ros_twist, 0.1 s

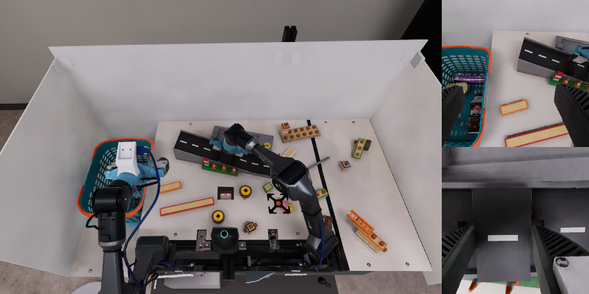R 409 29 57, 29 12 -95, -23 -96 -19, 56. L 205 290 325, 78 -1 -62, 1 -100 2, 94. Camera -196 35 1006, 56 2 -83, 0 -100 -2

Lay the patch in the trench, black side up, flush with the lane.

right_twist: {linear: {x: 0.005, y: 0.016, z: -0.014}, angular: {x: 0.00, y: 0.00, z: 0.00}}
right_gripper: {position: 0.015}
left_twist: {linear: {x: 0.000, y: 0.000, z: 0.000}, angular: {x: 0.00, y: 0.00, z: 0.00}}
left_gripper: {position: 0.094}
